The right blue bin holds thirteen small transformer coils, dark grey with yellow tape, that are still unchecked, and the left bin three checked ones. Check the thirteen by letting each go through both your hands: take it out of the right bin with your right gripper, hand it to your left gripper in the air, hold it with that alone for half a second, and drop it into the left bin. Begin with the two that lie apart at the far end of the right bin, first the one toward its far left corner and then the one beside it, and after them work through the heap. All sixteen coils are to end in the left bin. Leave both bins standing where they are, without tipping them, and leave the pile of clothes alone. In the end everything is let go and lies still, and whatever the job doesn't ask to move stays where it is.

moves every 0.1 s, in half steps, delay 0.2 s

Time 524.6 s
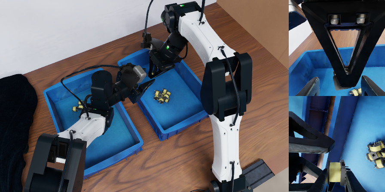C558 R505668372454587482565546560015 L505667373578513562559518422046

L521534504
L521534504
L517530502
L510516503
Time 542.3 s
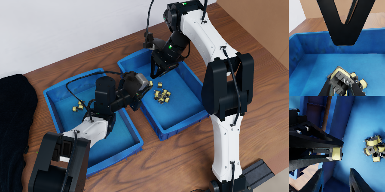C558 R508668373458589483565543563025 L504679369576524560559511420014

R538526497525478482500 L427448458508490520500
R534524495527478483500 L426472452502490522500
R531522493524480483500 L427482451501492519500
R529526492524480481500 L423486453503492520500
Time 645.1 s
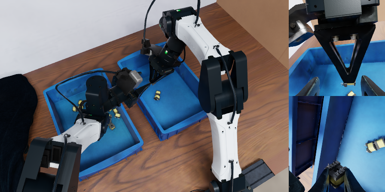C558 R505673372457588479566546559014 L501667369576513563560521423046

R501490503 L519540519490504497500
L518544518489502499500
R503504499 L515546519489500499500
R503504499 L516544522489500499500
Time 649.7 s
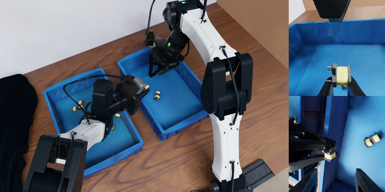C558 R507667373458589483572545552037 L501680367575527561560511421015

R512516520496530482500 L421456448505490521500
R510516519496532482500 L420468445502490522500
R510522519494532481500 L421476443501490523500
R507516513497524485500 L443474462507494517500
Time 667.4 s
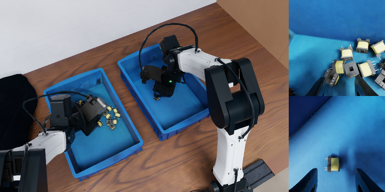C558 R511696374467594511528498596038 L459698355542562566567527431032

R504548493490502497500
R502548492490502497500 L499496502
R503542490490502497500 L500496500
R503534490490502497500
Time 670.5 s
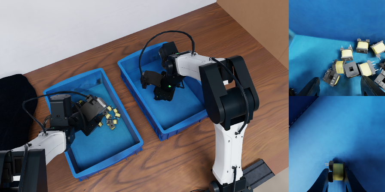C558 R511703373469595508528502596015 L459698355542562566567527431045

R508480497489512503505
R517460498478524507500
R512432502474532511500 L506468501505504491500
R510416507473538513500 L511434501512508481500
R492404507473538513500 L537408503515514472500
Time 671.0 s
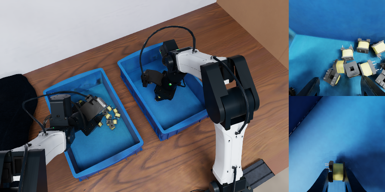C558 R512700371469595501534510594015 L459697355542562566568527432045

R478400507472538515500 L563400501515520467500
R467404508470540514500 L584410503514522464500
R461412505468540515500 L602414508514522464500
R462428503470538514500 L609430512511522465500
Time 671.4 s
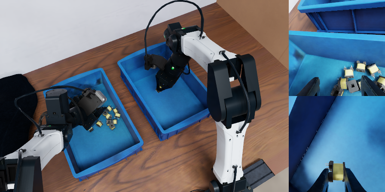C558 R512683371464593491550527583015 L463684356550552569567527431045

R464440504473534513500 L602442517509520466500
R470448502477530510500 L585456519506516471500
R477468501485520508500 L582482525503514472500
R485486499491512504500 L584506530500514475500
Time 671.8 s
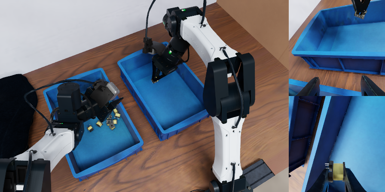C558 R507671372458589484562541567015 L479671359564536568564525427045

R488496496494504503500 L579530530494514477500
R491500495 L573542533493514478500
R493500496 L563540535495514479500
R493498496 L555540533496512482500
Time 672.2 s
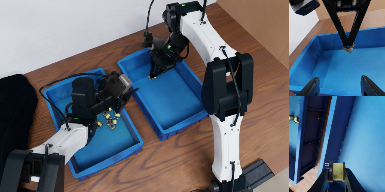C558 R506668373455588483566545560015 L492666363571522566562524425045

R495498497 L547542527495512484500
R495500497 L532540517492508489500
R496500498 L526540516490506493500
L523538516491506495500
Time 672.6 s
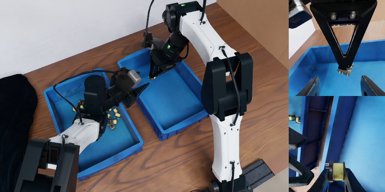C558 R505668373454587483566546559015 L500667368576514564561521423045

L525538517493504496500
L522544514492504498500
L521546516491504500500
L518544518493502501500
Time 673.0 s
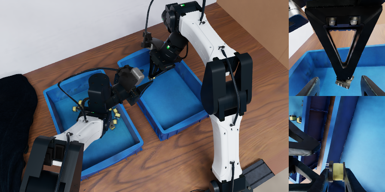C558 R505668373454587482565547560015 L503666370577512562560519422045

L518546518493502501500
L513548514491500500500
L510550512490500502500
L504548509490500502500
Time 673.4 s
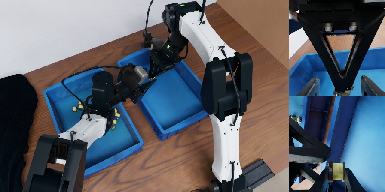C558 R505668373454587482565547560015 L506666372578511561559520422045

L502546510493500501500
L502546510493500501500
L502546510493500501500
L502538505493500501500
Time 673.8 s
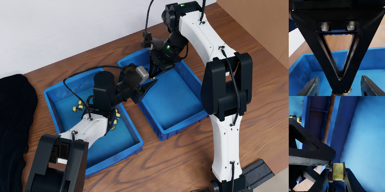C558 R505668373454587482565547560015 L507667372578512561559519421045

L501520503
hold
hold
hold
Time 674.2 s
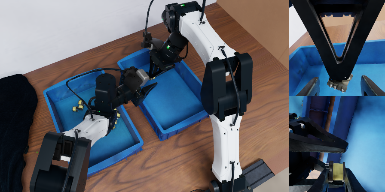C558 R505668373454587482565547560015 L507672373578514561558517421045

hold
hold
L500502500500500500464
L500502500500500500464
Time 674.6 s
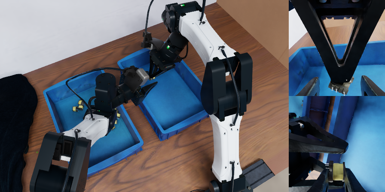C558 R505668373454587482565547560015 L507672373578514561559517421045

L500502500500500500483
L500502500500500500495
hold
hold
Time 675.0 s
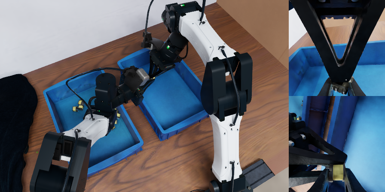C558 R505668373454587482565547560015 L507672373578514561558517421015

L500502500500500500505
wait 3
R500500500500500500516
R500498500500500500516
R508488502500502500509 L491508500
R515480506 L484510501500498500500
R521480516 L464506483495494509500
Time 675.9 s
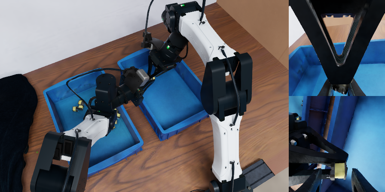C558 R505668372454587482565547559029 L507673373578514561558516421015

R522486523 L446506465490490515500
R531496527 L424492451489486521500
R536498530 L410446456502486522500
R533498528 L416430466510488519500
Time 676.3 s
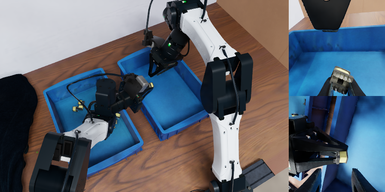C558 R506665373454587481565547559029 L504681368577524559559511420015

R529496526 L418440467510490519500
R528496524 L416460458505490521500
R527496521 L420466458503490520500
R522498518 L415470465505490521500
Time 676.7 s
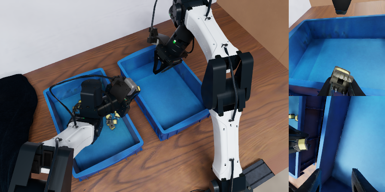C558 R510666376454587481566548558029 L493677363570533563562514423015

R518498514 L412476466504490522500
R513496509 L418482467503492520500
R513496509 L421498470502492522500
R513496509 L424512472502492522500
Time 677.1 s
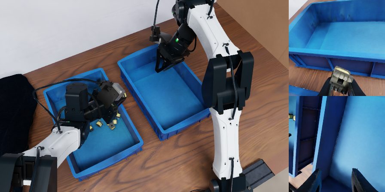C558 R512666377454587481565548559029 L481678357563543564565516426015

R513498509 L432516476502492522500
R510498507 L440528480501492521500
R506500505 L452528484501492521500
L459534483499492520500
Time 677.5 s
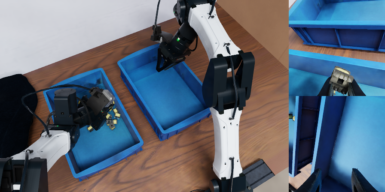C558 R513665378454587482565547559029 L471684354556550565566519428015

L467532485499494515500
L471534487495494513500
L477538488495494513500
L480542487494494512500
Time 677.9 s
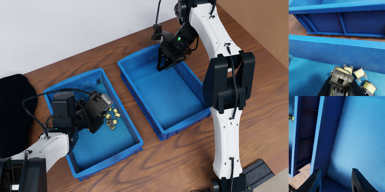C558 R513665378453587482565547559029 L467688353551555567567524430015

L484540487494496511500
L489534486495496509500
L492532485495498509500
L491530486495498509500
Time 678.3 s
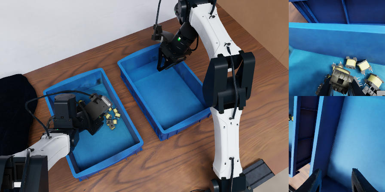C558 R513665378454587482565547559029 L465692354546558567568526431015

L493530487496498507500
L496524487496500507500
L498518486
L500512487
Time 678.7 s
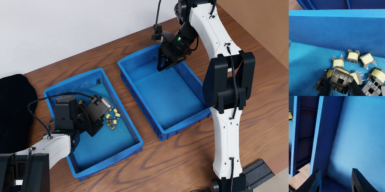C558 R513665378454587482565547559029 L464695354542560567569527432015

L501512485
L501512485
L502508488
L501502494
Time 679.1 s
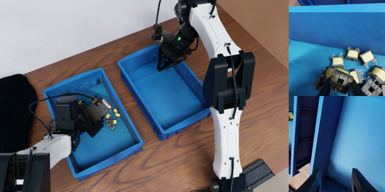C558 R513665378454587482565547559029 L464697353542561567568528432015

hold
hold
L500496500
L500496500
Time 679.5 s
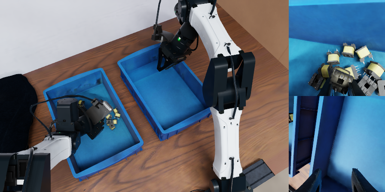C558 R513665378454587482565547559029 L464698352542562566567528432015

L500494500
L500496500
L500494500
L500494500
L500494500
L500494500
L500494500
L499494502
L499494502
L499494502
L499494502
L499494502
L499494502
L499494502
L499494502
L500496500
L502498501501500498532
L502498501501500498532
L500500500498500499517
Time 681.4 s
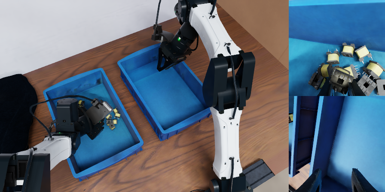C558 R513665378454587482565547559029 L464698352542562566567528431022

hold
hold
L501498503
L494476499
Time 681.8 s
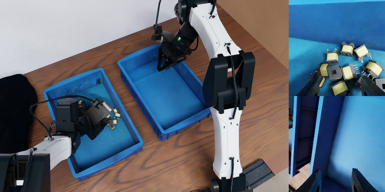C558 R513665378454587482565547559029 L464698351542563566567527431046

L485452494501498498500
L471426483
L453410473507500499500
L434418457
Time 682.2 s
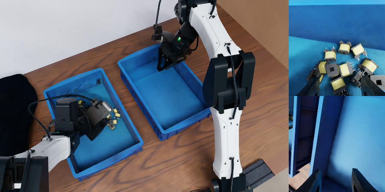C558 R513665378454587482565547559029 L463695350542564565567526431046

L428434443
L435452439
L440462442
L453472451500506500500
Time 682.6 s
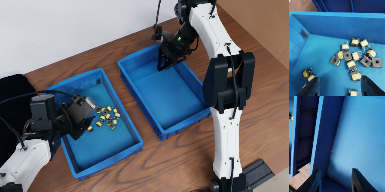C558 R513665378454587482565547559029 L455681344540562567569527433046

L455474452501506498500
L458478456503506499500
L460480459503506499500
L473488470500506500500
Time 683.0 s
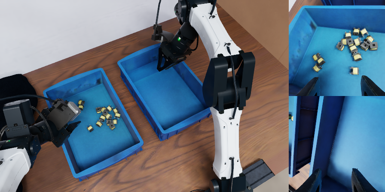C558 R513665378454587482565547559029 L444673335540562567569527433046

L468480466500506500500
L458466460
L464464474506504501500
L479466496511506501500
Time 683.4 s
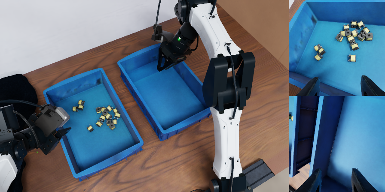C558 R513665378454587482565547559029 L438670328541564565569524432046

L495482506509506500500
L497490505504504500500
L495492506
L493492505
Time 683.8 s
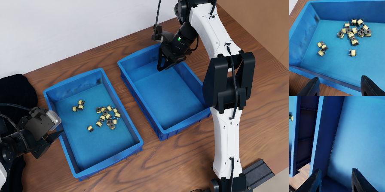C558 R513665378454587482565547559029 L436667326541563566568526432046

L493494505
L496498503
hold
L500504500
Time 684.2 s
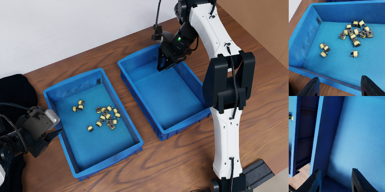C558 R513665378454587482565547559029 L435665326542562567568528432046

L499506502
L499506502
L499506502
L500506500
L500506500
L500506500
L500506500
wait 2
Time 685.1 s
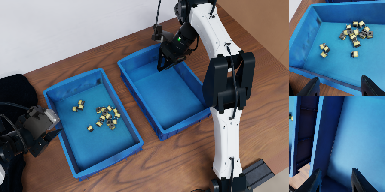C558 R513665378454587482565547559029 L435665326542562567568528432046

hold
hold
hold
hold
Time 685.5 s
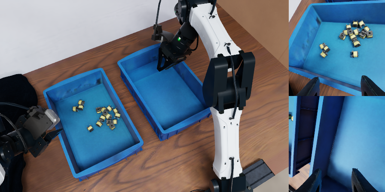C558 R513665378454587482565547559029 L435665326542562567568528432046

hold
hold
hold
hold
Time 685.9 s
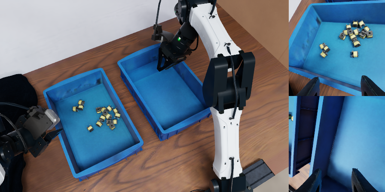C558 R513665378454587482565547559029 L435665326542562567568528432046

hold
hold
hold
hold
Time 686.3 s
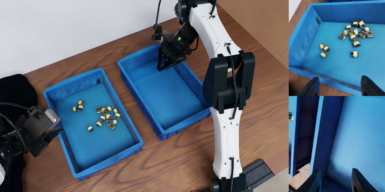C558 R513665378454587482565547559029 L435665326542562567568528432046

done
